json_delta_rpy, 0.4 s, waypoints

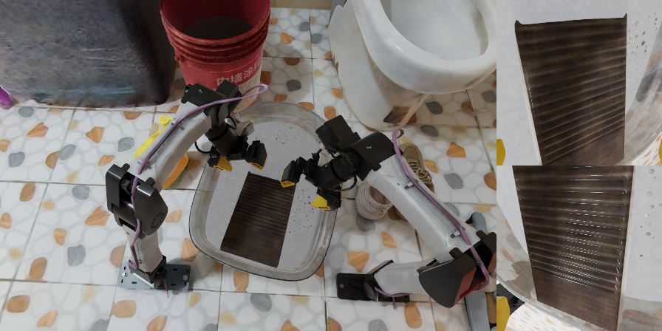R 204 -80 214, -13 50 -85, -34 -83 -43, 93. L 275 69 209, -26 -48 -84, -12 -84 52, 94. Camera -49 47 922, 42 1 -91, 5 -100 1

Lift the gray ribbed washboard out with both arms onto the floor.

{"right": {"position": {"x": -18.0, "y": 32.7, "z": -94.5}, "rotation": {"roll": 1.7, "pitch": 0.5, "yaw": 0.4}, "grip": 1.00}, "left": {"position": {"x": -32.0, "y": -12.9, "z": -101.4}, "rotation": {"roll": 3.9, "pitch": 6.4, "yaw": -0.6}}}
